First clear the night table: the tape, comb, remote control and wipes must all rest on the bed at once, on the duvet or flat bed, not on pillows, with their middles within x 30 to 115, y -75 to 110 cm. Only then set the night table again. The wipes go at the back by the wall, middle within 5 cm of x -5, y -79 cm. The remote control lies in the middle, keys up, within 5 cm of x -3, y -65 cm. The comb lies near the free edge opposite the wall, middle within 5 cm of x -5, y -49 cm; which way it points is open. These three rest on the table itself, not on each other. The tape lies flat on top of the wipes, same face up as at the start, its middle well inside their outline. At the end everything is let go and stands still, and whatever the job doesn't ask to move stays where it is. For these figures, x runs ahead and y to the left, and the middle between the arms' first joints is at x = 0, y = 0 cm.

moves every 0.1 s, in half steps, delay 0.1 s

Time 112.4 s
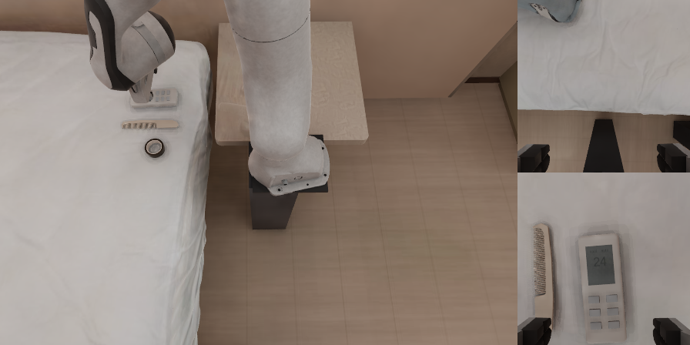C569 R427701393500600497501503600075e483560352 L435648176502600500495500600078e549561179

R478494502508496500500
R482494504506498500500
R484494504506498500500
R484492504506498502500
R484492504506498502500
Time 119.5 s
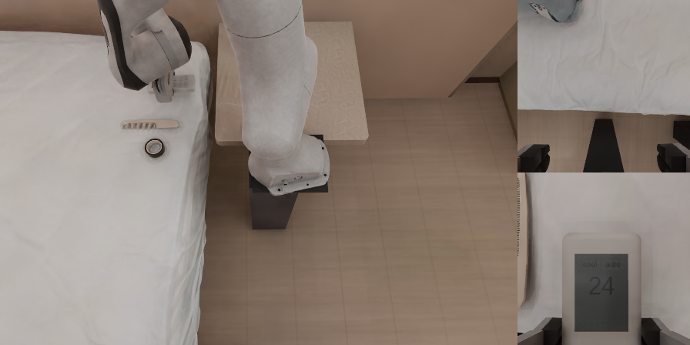C569 R441709399502600495495505600051e480562356 L435648176502600500495500600078e549561179

R604488515
R602488515
R600488515
R598488515500502506500
R596490517504502508500
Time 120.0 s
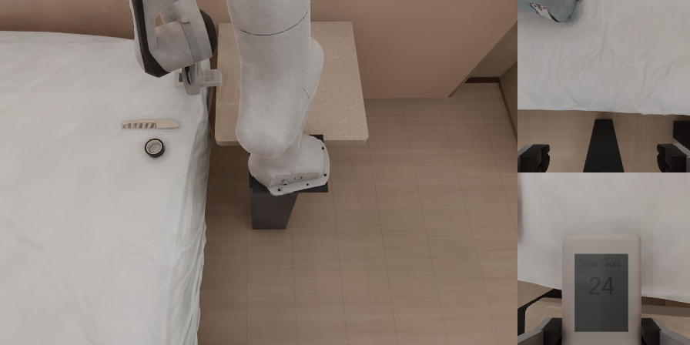C569 R459709404504600492495509600051e487560360 L435648176502600500495500600078e549561179

R596494517506502510500
R596502519508502510500
R594510519510502510500
R592516519510502508500
R592524521512500504500
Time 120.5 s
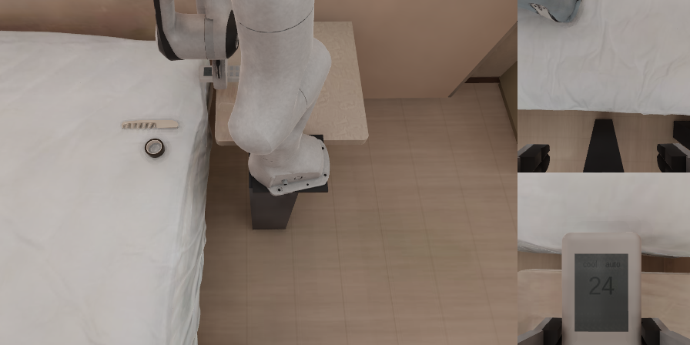C569 R476710409497600493497507600051e491560364 L435648176502600500495500600078e549561179

R596530523512500498500
R598536527510500496500
R596540531508500492500
R594542537506500492500
R594542539504502488500
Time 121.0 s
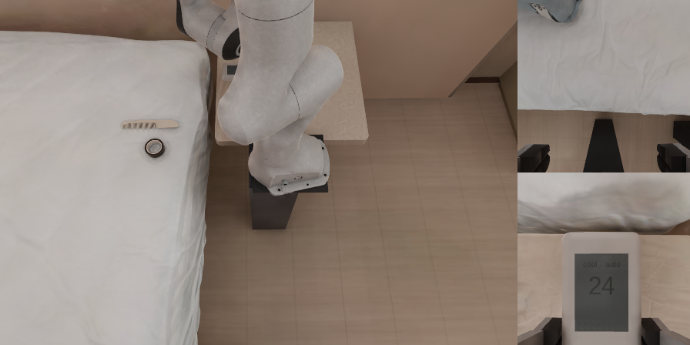C569 R493713412493600499497501600051e494562372 L435648176502600500495500600078e549561179

R594542537502502488500
R594544535502502486500
R592544533500502486500e501546574
R570536525500500488500e495538556
R560542521500500488500
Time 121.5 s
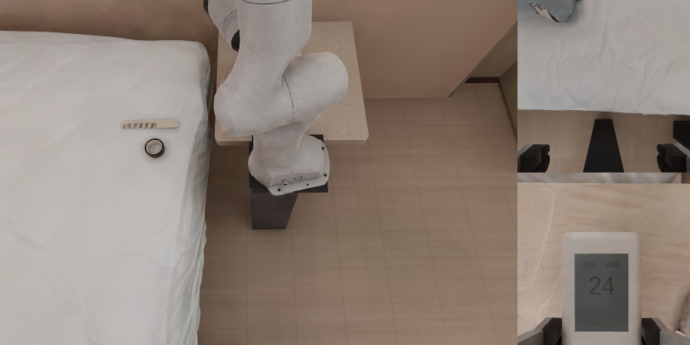C569 R509719418496600501498499600051e497568383 L435648176502600500495500600078e549561179

R548544517500500490500
R544544514498500492500
R540546512498500492500
R532544508498502492500
R524538504498500492500
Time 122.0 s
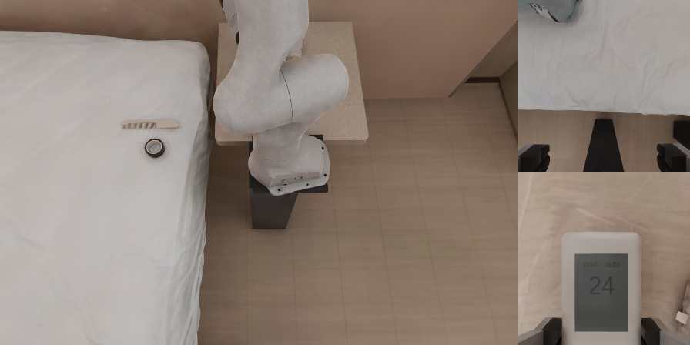C569 R516725421497600501498499600051e498573391 L435648176502600500495500600078e549561179

R518534502498500492500
R514532500498500492500
R512528500498500492500
R512526500498500492500
R514524498498500492500
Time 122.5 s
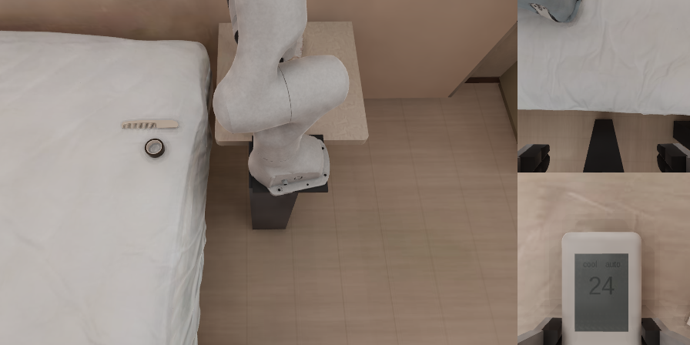C569 R517730422497600500499499600051e497578397 L435648176502600500495500600078e549561179

R514522498500500494500
R514518498500500494500
R514514498498500494500
R514512498498500494500
R514508498498500494500
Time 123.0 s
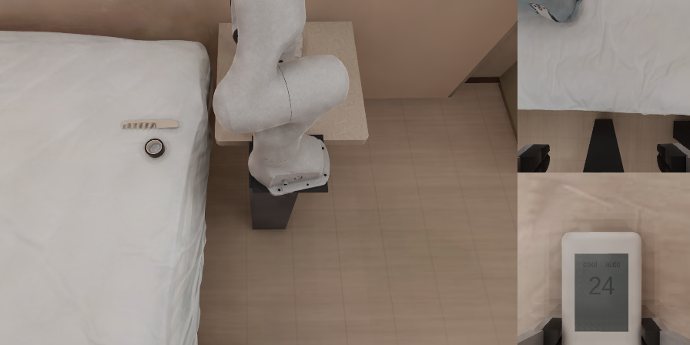C569 R517732422498600501498499600051e497580399 L435648176502600500495500600078e549561179

R514508496498500494500
R514506496498500494500
R514506496498500494500
R510504498
R506504500
